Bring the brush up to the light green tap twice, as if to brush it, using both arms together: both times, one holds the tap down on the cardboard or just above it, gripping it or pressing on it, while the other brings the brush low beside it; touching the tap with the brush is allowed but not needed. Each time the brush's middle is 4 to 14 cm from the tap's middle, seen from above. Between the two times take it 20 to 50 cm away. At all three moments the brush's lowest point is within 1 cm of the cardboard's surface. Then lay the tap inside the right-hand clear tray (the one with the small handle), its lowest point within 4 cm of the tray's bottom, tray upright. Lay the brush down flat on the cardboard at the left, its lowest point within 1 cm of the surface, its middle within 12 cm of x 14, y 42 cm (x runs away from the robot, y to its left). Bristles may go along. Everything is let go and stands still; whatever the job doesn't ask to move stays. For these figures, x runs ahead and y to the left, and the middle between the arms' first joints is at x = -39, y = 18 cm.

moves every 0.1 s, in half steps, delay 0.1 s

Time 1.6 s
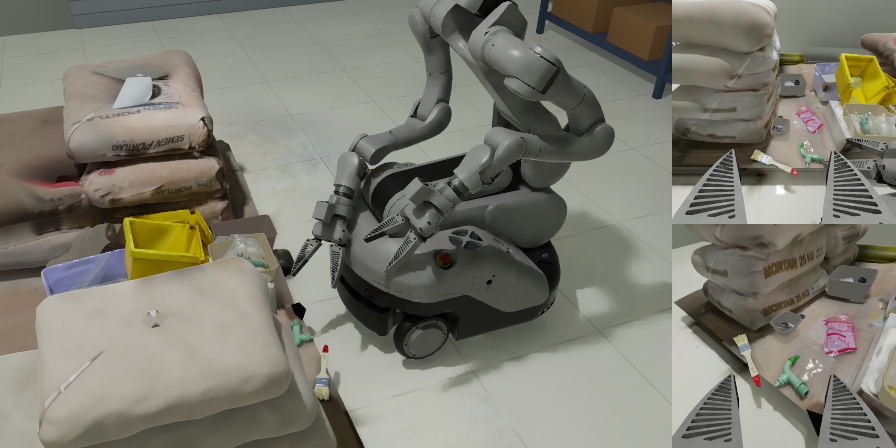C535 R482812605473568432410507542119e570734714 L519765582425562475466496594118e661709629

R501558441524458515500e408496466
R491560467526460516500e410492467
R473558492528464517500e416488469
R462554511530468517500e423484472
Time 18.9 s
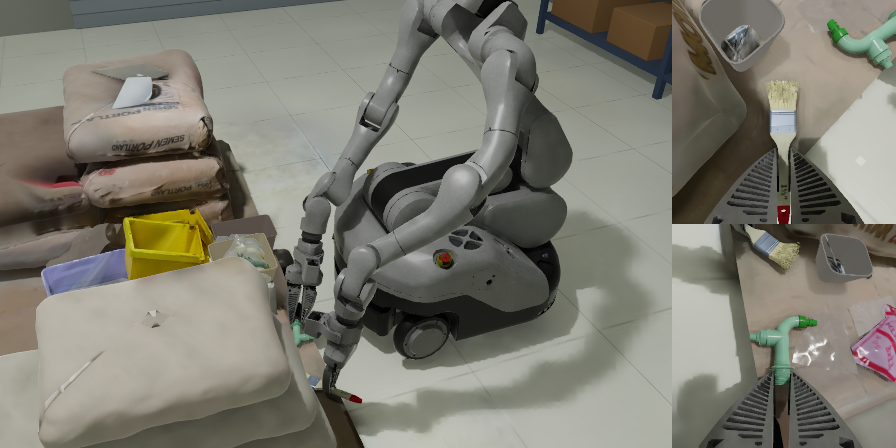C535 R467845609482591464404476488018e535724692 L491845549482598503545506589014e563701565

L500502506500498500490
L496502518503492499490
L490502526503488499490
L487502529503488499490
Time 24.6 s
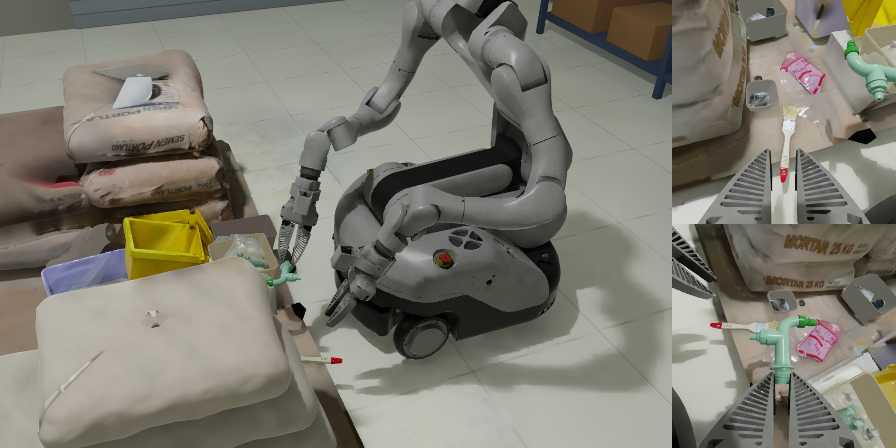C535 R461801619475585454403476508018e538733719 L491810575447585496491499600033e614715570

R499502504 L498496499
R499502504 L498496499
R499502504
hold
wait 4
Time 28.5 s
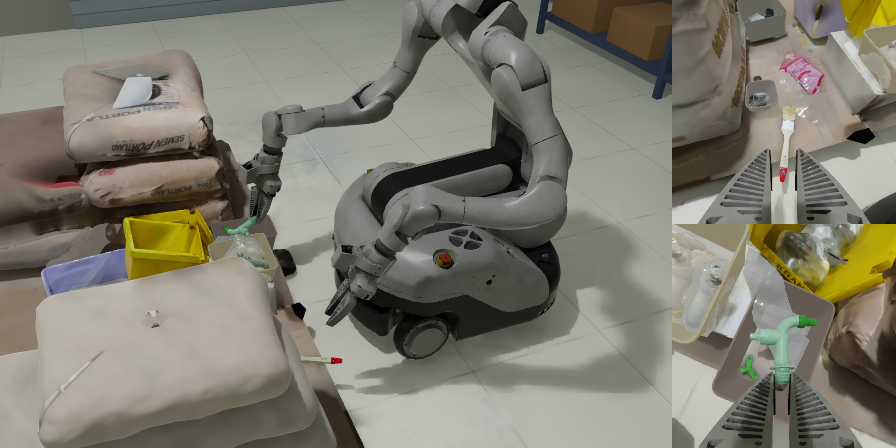C535 R431819700476597494434488574018e529729717 L491809575447585496491500600033e614714569

R492514488
R490512492503498499490
R491510495
R492504493501500498490
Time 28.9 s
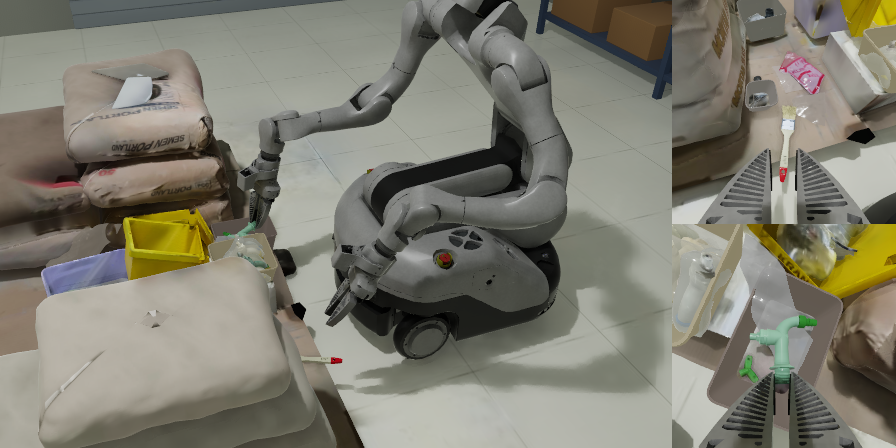C535 R430822699478597496433488574018e527728713 L491809575447585496491500600033e614714569

R492504493e495492475
R491506495e500494472
R497508486
R497508490
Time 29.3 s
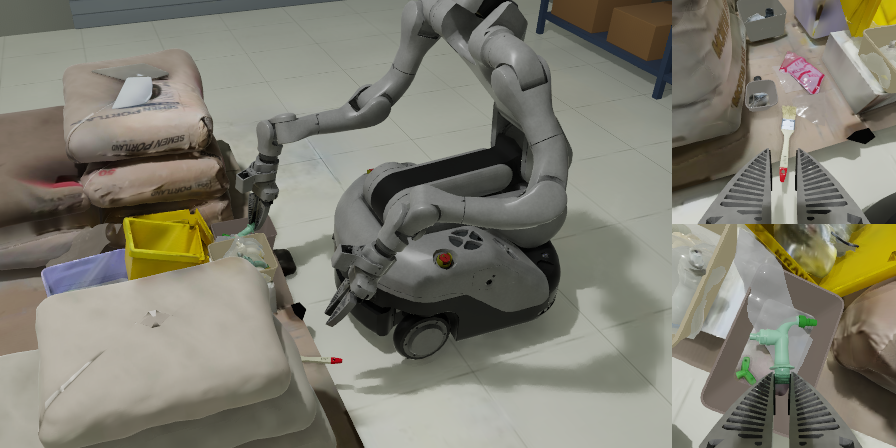C535 R430824698479598496434489574018e527727709 L491809575447585496491500600033e614714569

R492506497
R493504495
R495504492
R494504493
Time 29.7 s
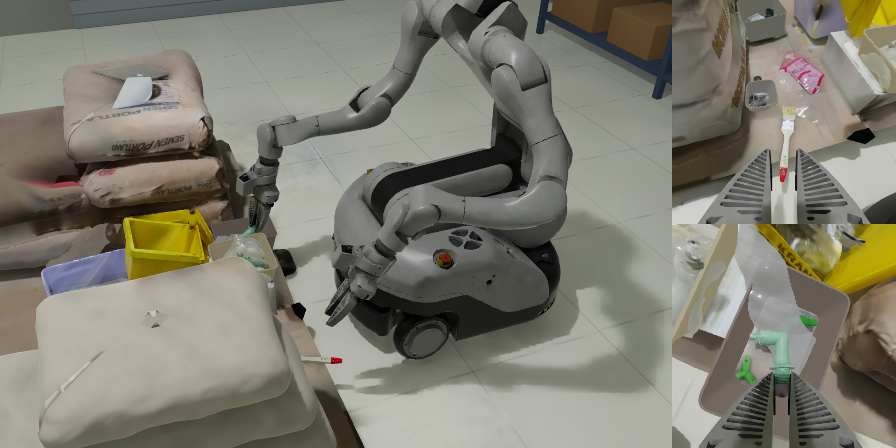C535 R430826699479598496434488574018e527726708 L491809575447585496491500600033e614714569

R494504493e501494479
R492504493e502494477
R497506484
R495504492
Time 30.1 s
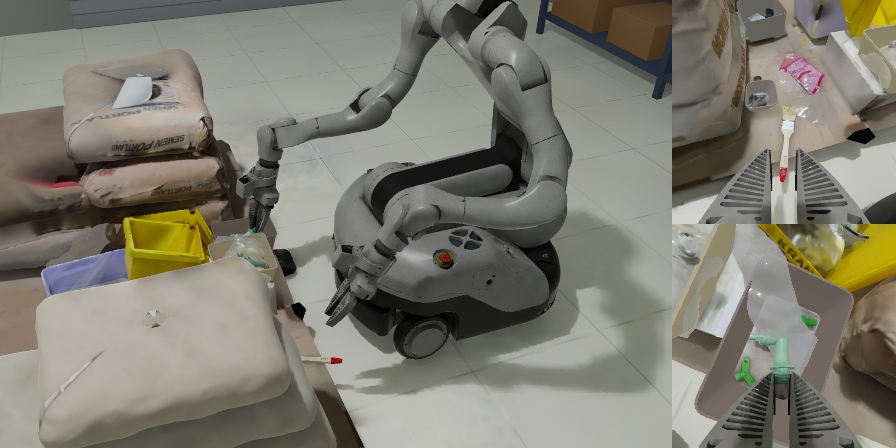C535 R430828698479598496434489574018e527726706 L491809575447585496491500600033e614714569

R491504497
R491504495
R494500493
R496498492
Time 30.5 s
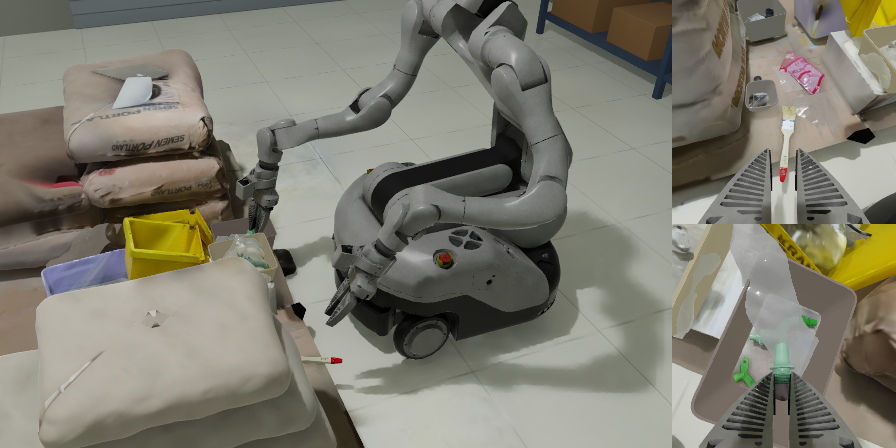C535 R430829699479598496434488574018e526725705 L491809575447585496491500600033e614714569

R496498492
R496498494
R496498494
R498498495
R498498495
hold
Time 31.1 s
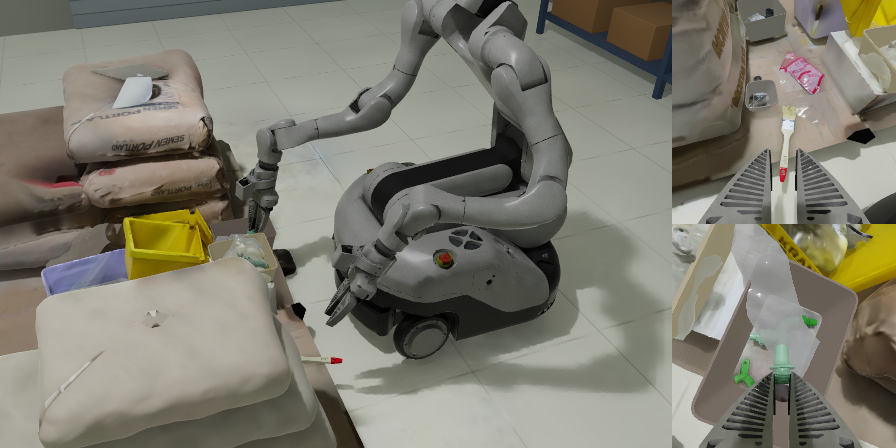C535 R429829698479598496434488574018e526725705 L491809575447585496491500600033e614714569

hold
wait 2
R499500502500500500521
R500500500500500500521
R499500502500500500518
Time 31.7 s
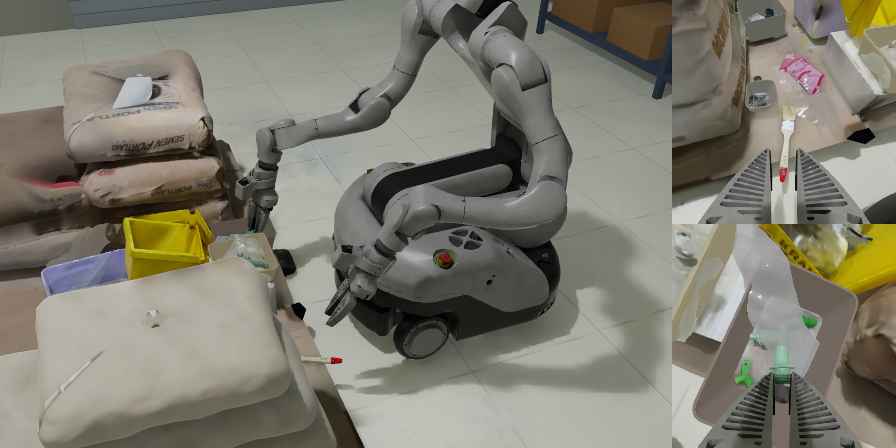C535 R429829698478598496433488574035e526725705 L491809575447585496491500600033e614714569

hold
hold
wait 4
R504478501
R506458500
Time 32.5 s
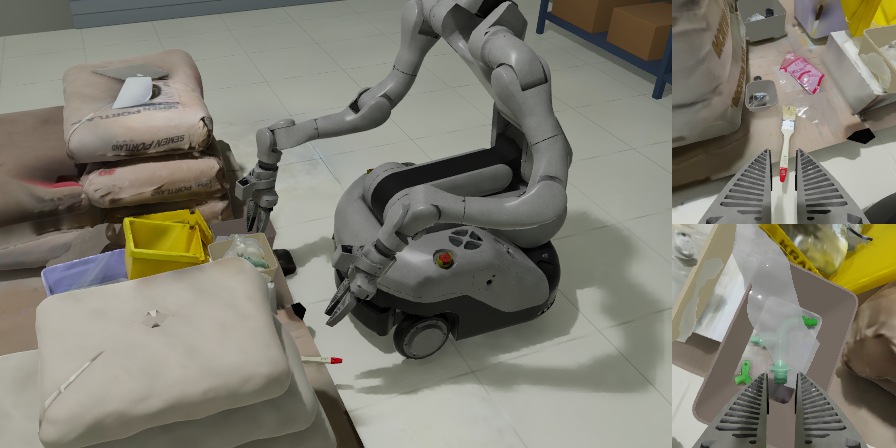C535 R429827697479598494433490574037e527726706 L491809575447585496491500600033e614714569

R512432509500500504500
R519414513498500506500
R524412515491498514500
R525418518486498520500
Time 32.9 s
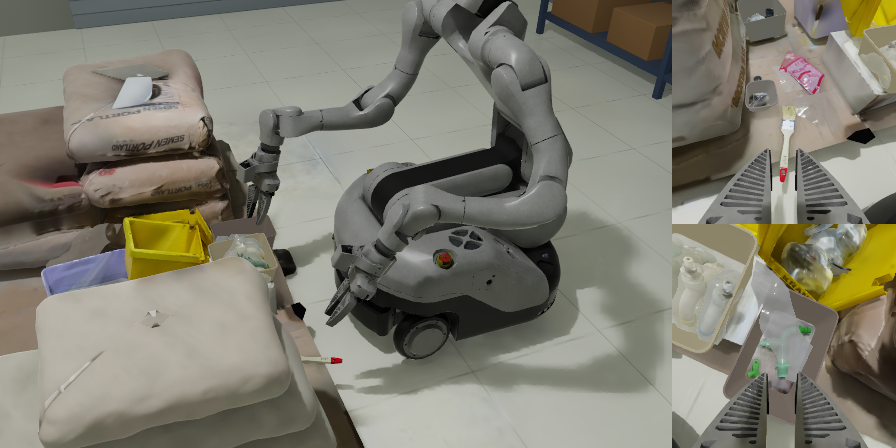C535 R430809696473596489433489573037e532730713 L491809575447585496491500600033e614714569

R530444517487498517500
R527464514489500513500
R519486505493500506500
R515502501
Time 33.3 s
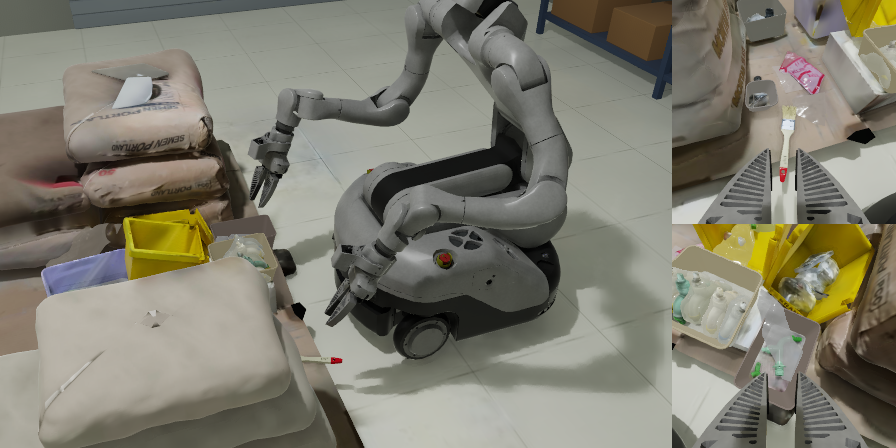C535 R434799699463591482434488574037e542734721 L491809575447585496491500600033e614714569

R507504498
R504504500
R504504500
R504504500
R504504500
R504502500
hold
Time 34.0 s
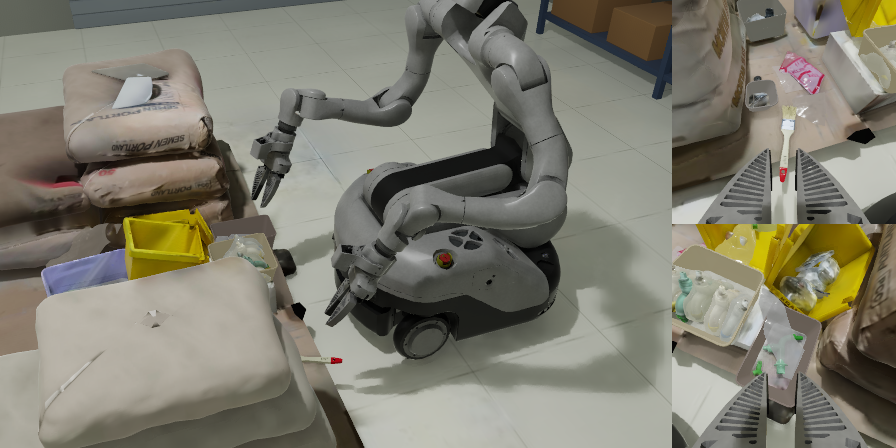C535 R435800699464591482434488574037e543734722 L491809575447585496491500600033e614714569

hold
hold
hold
hold
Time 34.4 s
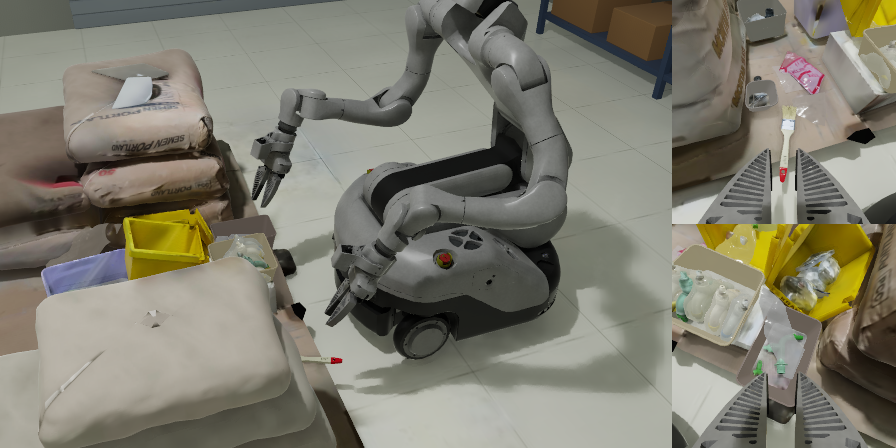C535 R435800699464591482434488574037e543734722 L491809575447585496491500600033e614714569

hold
hold
hold
hold
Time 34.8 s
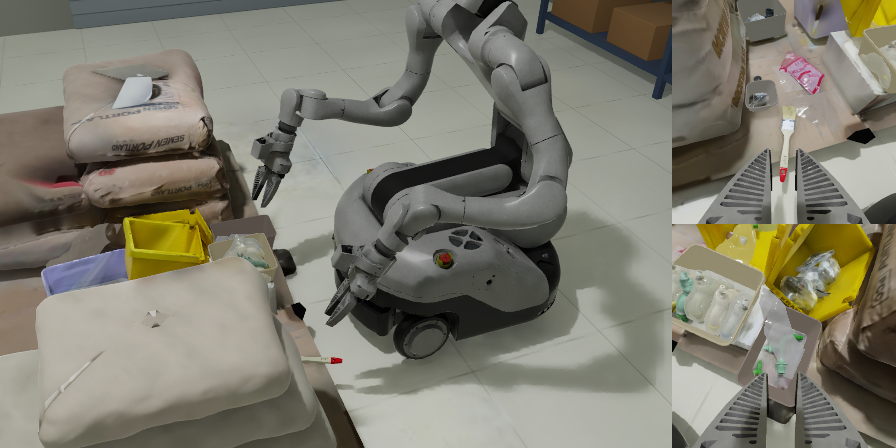C535 R435800699464591482434488574037e543734722 L491809575447585496491500600033e614714569

hold
hold
hold
hold
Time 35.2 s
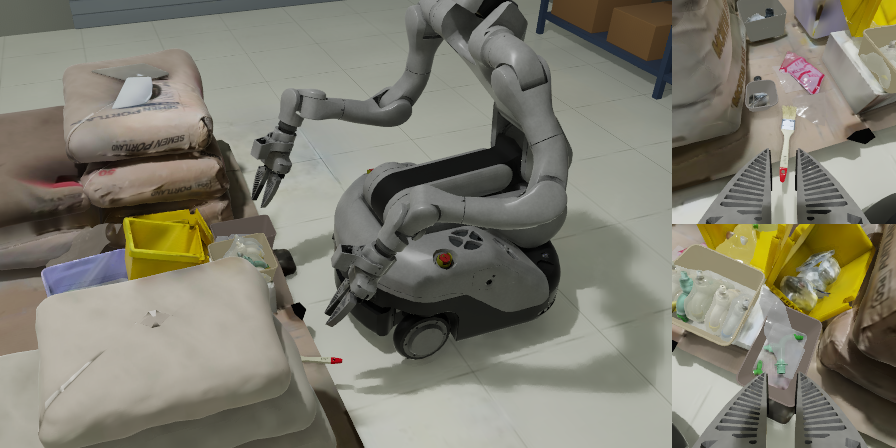C535 R435800699464591482433488574037e543734722 L491809575447585496491500600033e614714569

done
